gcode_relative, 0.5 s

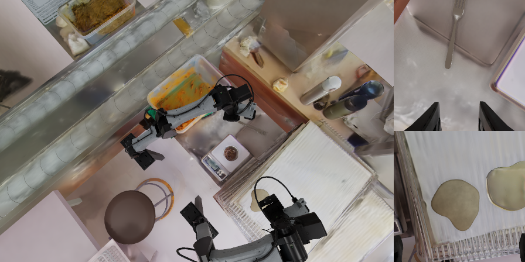R 296 -357 272, 29 -4 -96, -17 -99 -1, 97. L 487 11 170, 25 -38 -89, -83 -55 1, 34. Camera 183 -34 1027, 13 14 -98, 74 -68 0

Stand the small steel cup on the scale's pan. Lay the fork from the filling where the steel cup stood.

T1 G91 G1 X0.0 Y0.0 Z0.0 A0.0 B0.0 C0.0 S98.2
T2 G91 G1 X0.8 Y0.4 Z0.8 A-0.4 B-0.4 C0.4 S33.6
